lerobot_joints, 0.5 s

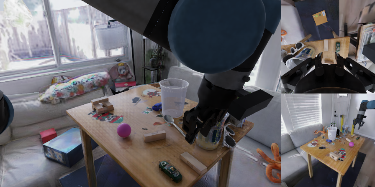R joints -229 -72 101 -110 -78 51, 488 -286 121, 5 26 -96, -98 21 1, 45. Camera 126 -455 388, 65 66 -39, 71 -71 -2
{"j1.pos": -229.5, "j2.pos": -71.5, "j3.pos": 100.7, "j4.pos": -109.5, "j5.pos": -78.1, "j6.pos": 51.4, "grip.pos": 53}

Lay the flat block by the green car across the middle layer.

{"j1.pos": -228.4, "j2.pos": -69.3, "j3.pos": 100.6, "j4.pos": -112.0, "j5.pos": -78.0, "j6.pos": 52.5, "grip.pos": 53}
